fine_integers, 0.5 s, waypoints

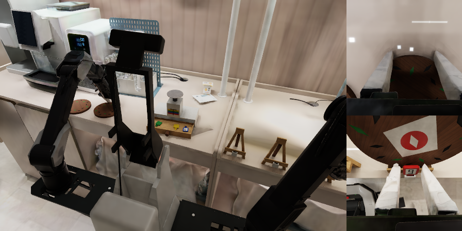R 306 -549 61, 64 -4 -76, -6 -100 0, 30. L 517 430 15, 39 -1 -92, -6 -100 -1, 65. Camera -317 -201 652, 76 26 -59, 32 -95 0
30639,-54867,6101,29301,-816,10693,2994,51671,43009,1500,30732,-973,6334,6456

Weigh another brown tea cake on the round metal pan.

29360,-54713,7180,29327,-824,10671,4234,43452,43580,1291,30734,-913,6012,6442
